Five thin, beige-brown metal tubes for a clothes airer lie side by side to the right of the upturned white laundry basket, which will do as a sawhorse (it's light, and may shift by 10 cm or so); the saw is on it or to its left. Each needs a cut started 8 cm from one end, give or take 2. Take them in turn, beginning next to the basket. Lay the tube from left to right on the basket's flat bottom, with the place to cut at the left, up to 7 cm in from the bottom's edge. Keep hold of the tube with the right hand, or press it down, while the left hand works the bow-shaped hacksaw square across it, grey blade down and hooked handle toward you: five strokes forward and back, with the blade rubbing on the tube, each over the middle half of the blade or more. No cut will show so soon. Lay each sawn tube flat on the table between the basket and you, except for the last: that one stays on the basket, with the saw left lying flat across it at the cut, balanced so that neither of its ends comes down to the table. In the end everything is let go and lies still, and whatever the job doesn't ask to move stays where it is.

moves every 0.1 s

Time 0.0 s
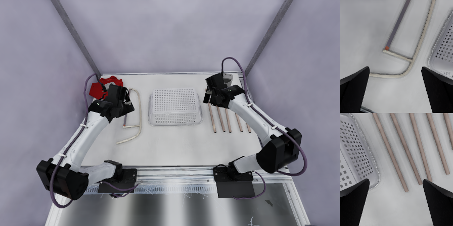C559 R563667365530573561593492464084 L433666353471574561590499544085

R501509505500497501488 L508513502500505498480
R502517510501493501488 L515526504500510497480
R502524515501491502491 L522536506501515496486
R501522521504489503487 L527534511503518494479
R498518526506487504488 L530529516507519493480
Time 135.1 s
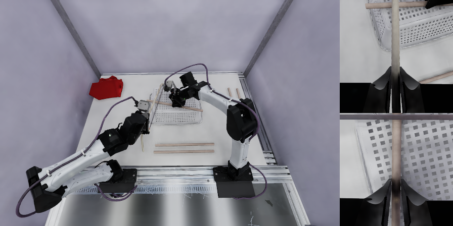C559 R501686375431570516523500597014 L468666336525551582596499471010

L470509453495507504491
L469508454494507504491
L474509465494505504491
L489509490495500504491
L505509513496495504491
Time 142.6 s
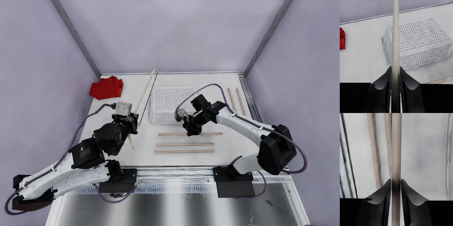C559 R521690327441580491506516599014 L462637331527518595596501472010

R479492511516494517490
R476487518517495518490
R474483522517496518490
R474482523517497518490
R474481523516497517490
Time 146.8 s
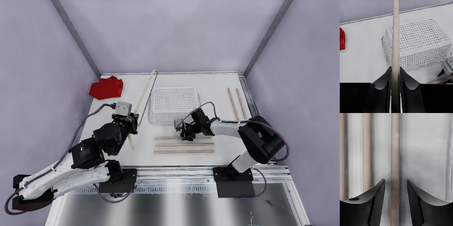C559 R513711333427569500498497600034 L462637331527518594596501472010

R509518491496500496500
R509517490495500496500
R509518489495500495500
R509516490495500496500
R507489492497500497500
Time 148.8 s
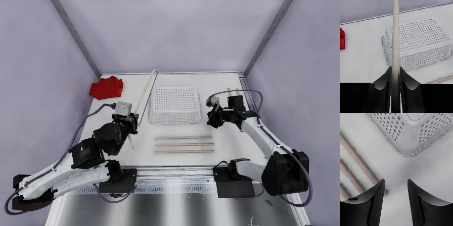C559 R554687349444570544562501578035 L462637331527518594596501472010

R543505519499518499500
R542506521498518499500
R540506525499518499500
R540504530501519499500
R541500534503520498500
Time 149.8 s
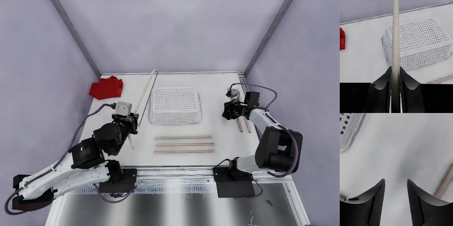C559 R582696364466573559589505545034 L462637331527518594596501472010

R547495541505522497500
R547494541505522497500
R545493539504521497500
R541492535504520497500
R536491531504517497500
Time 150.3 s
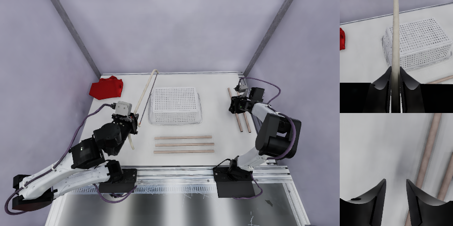C559 R596699376482574565597505522030 L462637331527518594596501472010

R528490523504513497500
R525491520504512497500
R523490519504511497500
R522490519504510497500
R522490518504509497500
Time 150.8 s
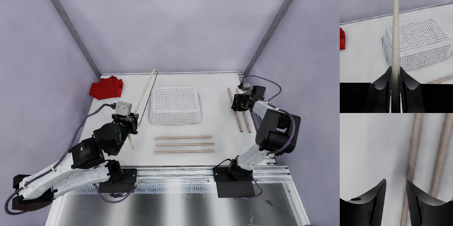C559 R601700380488574566599504513030 L462637331527518594596501472010

R521489517504509497500
R520490516504508496500
R520490516504508496500
R519490516503508497500
R517489514503507497500
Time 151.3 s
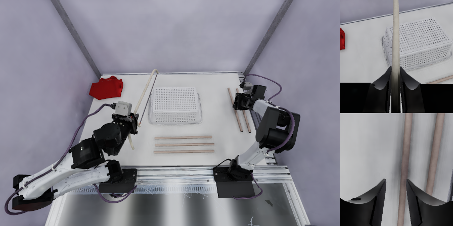C559 R604701382491574567600504508030 L462637331527518594596501472010

R515488513504506497500
R513488510503505497500
R512489509503504497500
R512489509503504497500
R512489509503504497500
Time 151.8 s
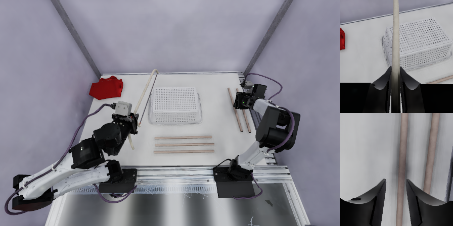C559 R605700383493573568600503506030 L462637331527518594596501472010

R510490507503504498500
R507494505502503498500
R503498502
hold
hold
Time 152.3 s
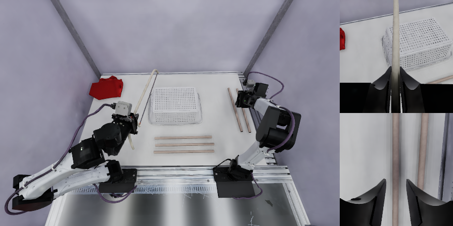C559 R608698385498572569600501503030 L462637331527518594596501472010

hold
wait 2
R498514501
R498529503
R498536502
R497542496
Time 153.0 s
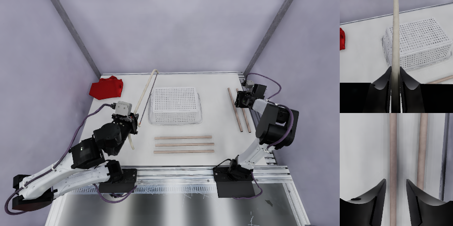C559 R609703387498571570600500502030 L462637331527518594596501472010

R496534493
R497525494
R497519495
R497519494
R496521492
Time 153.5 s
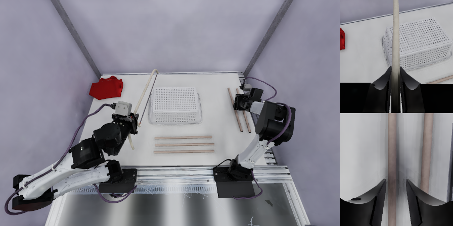C559 R609709388498570571600500502030 L462637331527518594596501472010

R496523491497500501500
R496523490497500501495
R496522490497500501495
R496518490497500501471
R495516489497500501474
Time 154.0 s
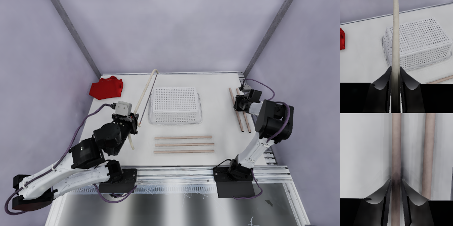C559 R609712389499569572600499502014 L462637331527518594596501472010

R495516488496500502485
R494516487495500502487
R494516487495500502487
R494516487495500502486
R494493487495500502490
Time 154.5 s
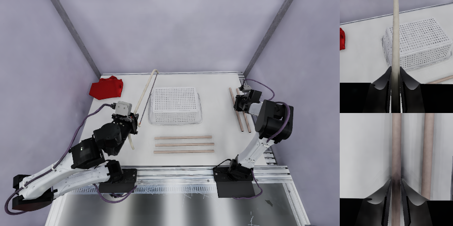C559 R610712389499568573600499502014 L462637331527518594596501472010

R493471486495500502490
R484451486494495502490
R477433488495490501490
R465422496500483500490
R470434502503484499490
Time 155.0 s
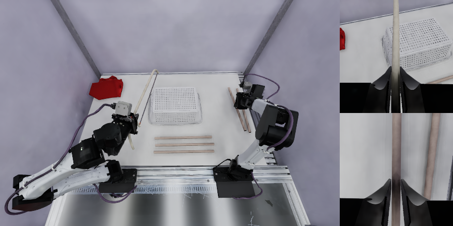C559 R604700384494574567600502507014 L462637331527518594596501472010

R462438499504480499490
R456442496502478500490
R447435496503474500490
R458439500506479500490
R455438498507478500490
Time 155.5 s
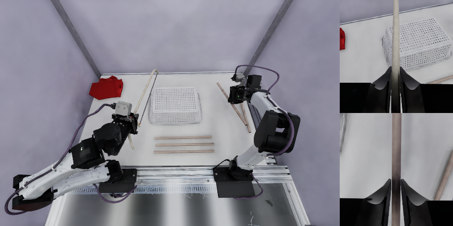C559 R589687384479575563596503529014 L462637331527518594596501472010

R451441494506477500490
R445448494505476500490
R441451494506476501490
R445457492506478501490
R448463492506480501490
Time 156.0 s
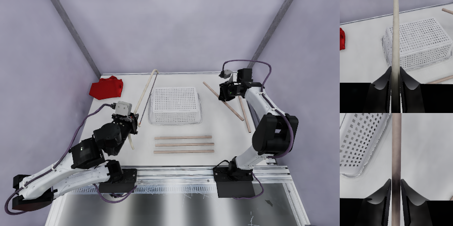C559 R571679382465576555587504550014 L462637331527518594596501472010

R449466493507480501490
R447467495508480502490
R447468496508480502490
R447469497508480502490
R447471497507480503490
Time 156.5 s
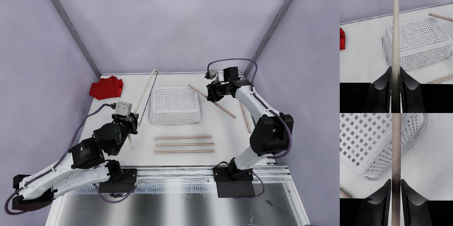C559 R552676380454575548574503567014 L462637331527518594596501472010

R447476497506480503490
R448480497505480503490
R448482496504480503490
R447480495504480503490
R446478495505480503490
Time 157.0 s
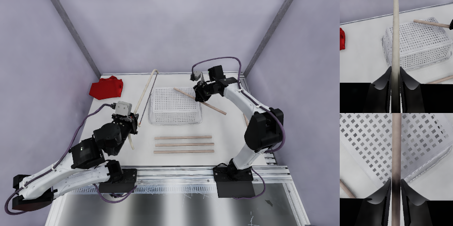C559 R534676378445575537559503581014 L462637331527518594596501472010

R446478495505480503490
R447479494505480504490
R447479494504480504490
R448480493503480504490
R448485492503480504490
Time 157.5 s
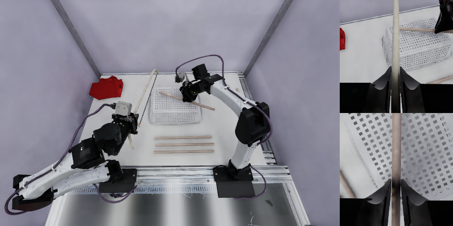C559 R515676378439575526542503591014 L462637331527518594596501472010

R450491491503480504490
R454496490503481504490
R467492493503485504490
R478495495504490505490
R486495498504493505490
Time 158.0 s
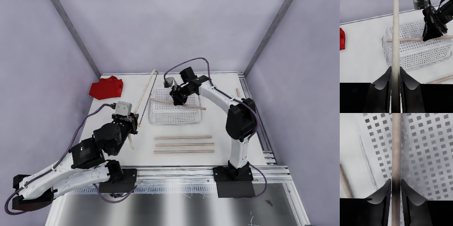C559 R504682375436575516529504596014 L462637331527518594596501472010

R488498499505494506490
R488501498504494505490
R488502498504495505490
R490498498503495504490
R492499495503495503490
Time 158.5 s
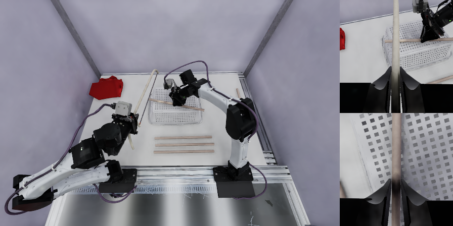C559 R502685376434573517528503596014 L462637331527518594596501472010

R495500493502495502490
R496502491501496502490
R498502490501496501490
R500502488500496501490
R500502488500496500490
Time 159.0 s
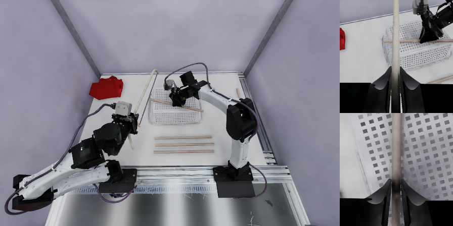C559 R502686377432571519527501596014 L462637331527518594596501472010

R500502488499496500490
R500502488498496499490
R500502488498496499490
R500502488498496499490
R500502488498496499490
R500502488498496499490
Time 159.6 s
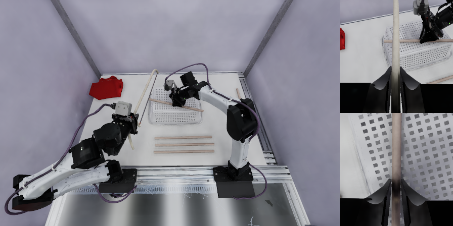C559 R502686376432571519527500596014 L462637331527518594596501472010

R500502489498496499490
R501502490498497499490
R501502491497498499490
R501502492497499499490
R501502494497500499490
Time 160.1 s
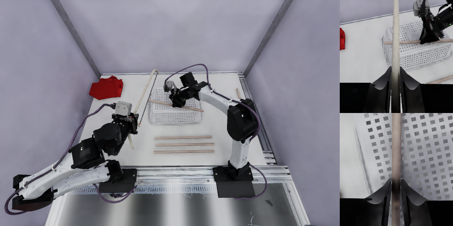C559 R501686375431571517523499597014 L462637331527518594596501472010

R501502495
R501501496
R501501497
R501501498
hold
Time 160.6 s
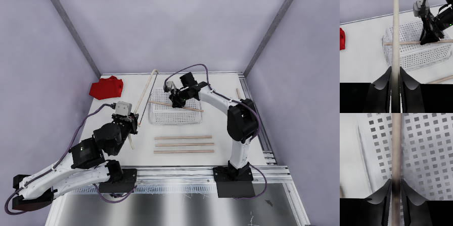C559 R501686374431571516523500597014 L462637331527518594596501472010

hold
hold
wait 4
R501502500 L500515497497501501491
R501502500 L501530494494502502491
R500503500 L502544490491503503491
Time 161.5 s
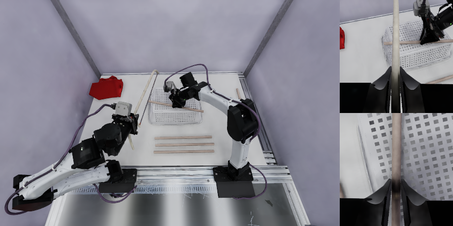C559 R501686374431571516523500597014 L462639331527519594596500472010

R500503500 L503558488488504505491
R500503500 L503562486487505505491
R501503500 L503562486486505505491
R500503500 L503556487487505505491
R500503500 L503549488488505504491
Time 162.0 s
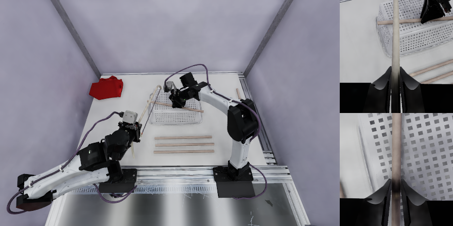C559 R501686374431571516523501597014 L462655328530530591595500469010

R500503501 L499541487486504505491
R500503501 L495536486483503506491
R500503501 L492534486480503508491
R500502501 L489532485478502509491
R500502501 L490532485480503510490
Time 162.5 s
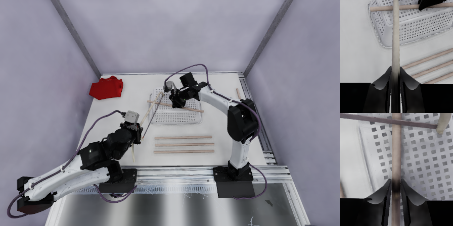C559 R501686374431571516523500597014 L463660326533540586594496466010

R501502501 L490534484483503511490
R500502501 L499534496485501511490
R500502501 L507530510487499511490
R500502501 L515527522488496510490
R500502501 L518522529490496508490
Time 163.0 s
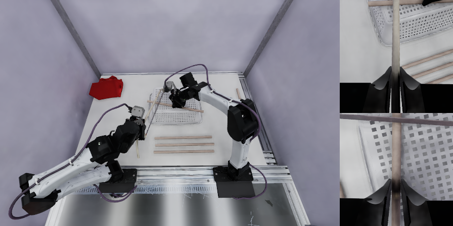C559 R501686374431571516523500597014 L467664331527548583595498470011

R500502501 L518517531492496506490
R500502501 L516513532493496504490
R500502501 L514511533494496504490
R500502501 L513512534494496504490
R500502501 L511511534494496504490
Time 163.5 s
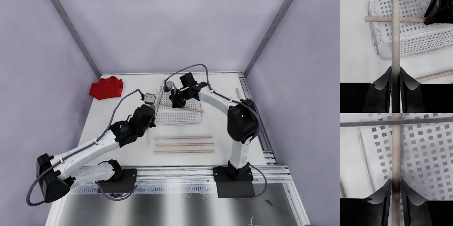C559 R501686374431571516523500597014 L475665345519551584598499478011

R500502501 L509510537494496503490
R500502501 L507510538495495503490
R500502501 L505510538495495503490
R501502501 L504510536495495504490
R501502501 L502509536495495504490
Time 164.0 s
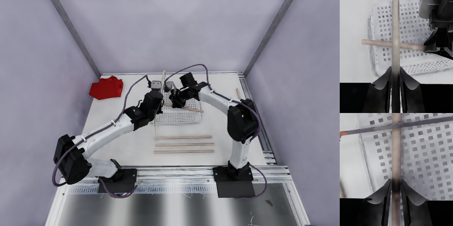C559 R501686374431571516523500597014 L482664364512552585599498487011

R500502501 L495510507495499504490
R500502501 L488511479494503504490
R500502501 L483512455494507505490
R500502501 L478514444494508505490
R500502501 L478517440494509505490
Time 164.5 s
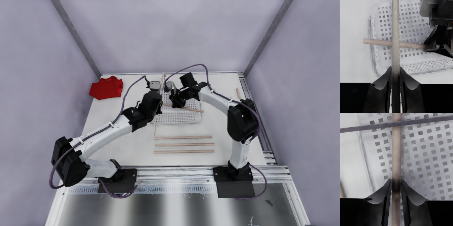C559 R501686374431571516523500597014 L480663361513551585599497486010

R501502501 L478519442494509505491
R500502501 L475521445494508506490
R500502501 L473522446493508506490
R500502501 L472523447493508507491
R500502501 L470523449493508507490
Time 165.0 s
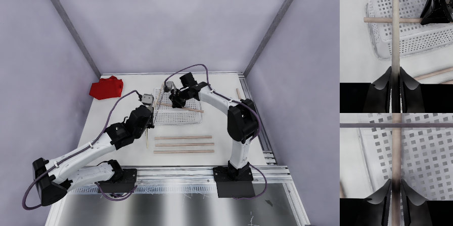C559 R501686374431571516523500597014 L475663343523549584597496476010

R500502501 L471523454493507508490
R500502501 L472524460493506508490
R500502501 L475524467493505508491
R500502501 L478526472493503509490
R500502501 L482526478493502509491
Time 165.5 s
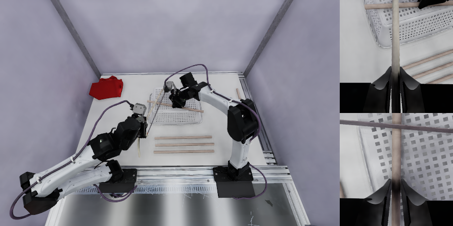C559 R501686374431571516523500597014 L468662331530548582595496468010

R500502501 L483526481493502509491
R500502501 L482525483493501509491
R501502501 L481525483493501508491
R500502501 L482525483493501508491
R500502501 L483525483493501508491
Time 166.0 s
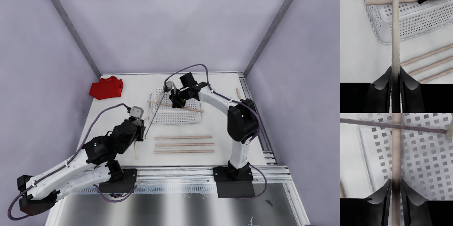C559 R501686374431571516523500597014 L465661327532549581594496466010

R500502501 L484524483493501509491
R500502501 L486525485493501509491
R500502501 L487525488493500508491
R500502501 L487524491493499508491
R500502501 L488524492493499508491
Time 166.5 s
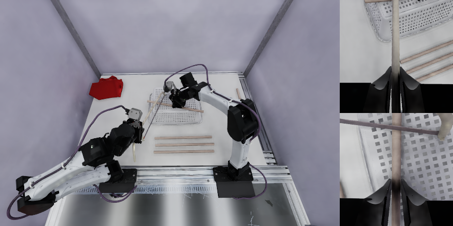C559 R501686374431571516523500597014 L464661325533549581593496464010

R500502501 L488524492493499508491
R500502501 L488524492493499508491
R500502501 L489523492494500508491
R500502501 L490522492494500508491
R500502501 L491519493494500508491
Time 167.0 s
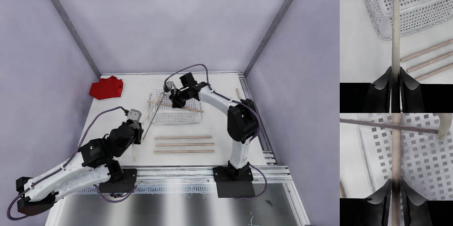C559 R501686374431571516523500597014 L463663324532550580594497465011

R500502501 L492516495495500507490
R500502501 L494511496496500505490
R500502501 L497507497498501504490
R500502501 L499504499
R500502501
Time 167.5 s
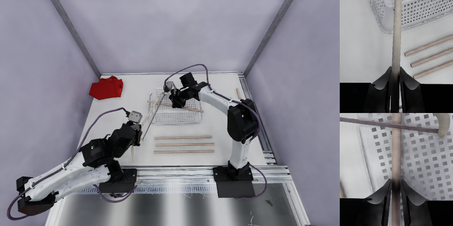C559 R501686374431571516523500597014 L461666323530554579594500465011

R500502501
R500502501
R500502501
R500502501
R500502501 L501498501
R500502501 L501498501
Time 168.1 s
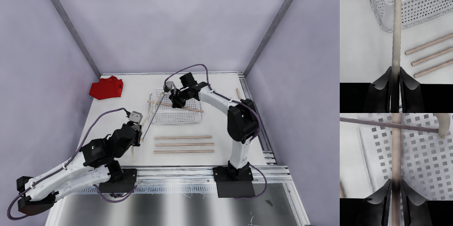C559 R501686374431571516523500597014 L461667323529555578594501465011

R500502501 L501498501
R501502501 L502498501
R500502501 L502498501
L509496513501498498490
R500501500 L517494526502495498490
